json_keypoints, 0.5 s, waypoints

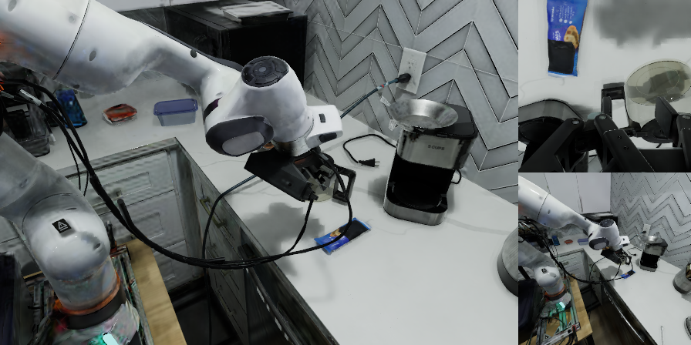R 506 -60 134, 47 15 -87, -29 96 1, 46. Camera 112 -554 602, 37 73 -58, 88 -47 -2
{"arm": {"points": [450.3, -78.5, 238.4, 515.8, -91.9, 133.5, 496.7, -28.5, 134.3]}}

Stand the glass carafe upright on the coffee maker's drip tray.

{"arm": {"points": [492.6, -118.3, 225.1, 578.2, -102.1, 138.1, 551.6, -54.3, 138.0]}}
